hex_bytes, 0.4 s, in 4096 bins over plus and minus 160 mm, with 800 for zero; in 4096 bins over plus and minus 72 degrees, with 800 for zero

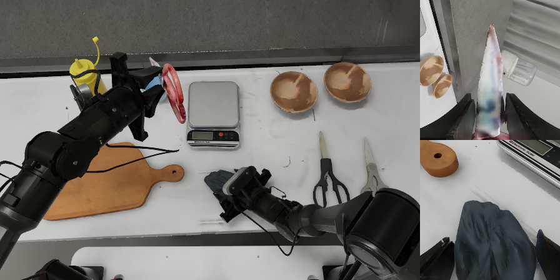R 36 845 234, -56 65 52, 68 1 73, 74. L -101 512 335, 50 36 78, -8 -89 46, 27. Camera 863, -1 92 39, 100 1 0

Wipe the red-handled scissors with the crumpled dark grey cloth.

7FE7F88038048007FEAB3800800800800800800FFF
